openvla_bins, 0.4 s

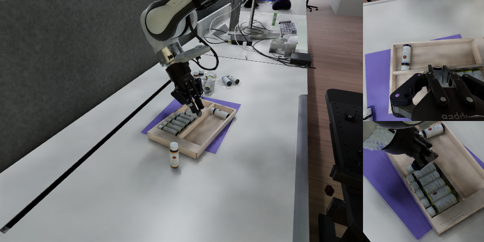R 54 -46 819, 46 88 13, -64 43 -64, 29. Camera 478, 0 -83 -55

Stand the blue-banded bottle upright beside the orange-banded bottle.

128 138 134 127 128 128 85
